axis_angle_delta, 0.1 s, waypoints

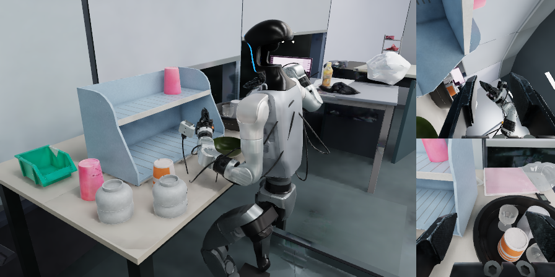R 235 -335 237, 94 12 -33, 13 -99 -1, 83. L 256 2 182, 52 -73 45, -44 23 87, 36. Camera -343 922 528, 49 -78 -37, -85 -53 0

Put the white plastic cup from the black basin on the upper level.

right position: -2.1 -2.1 -1.3; rotation: -0.16 0.45 -0.88 2.2; gripper: 8.4
left position: 0.0 0.0 0.0; rotation: -0.74 -0.65 0.13 0.1; gripper: 3.6
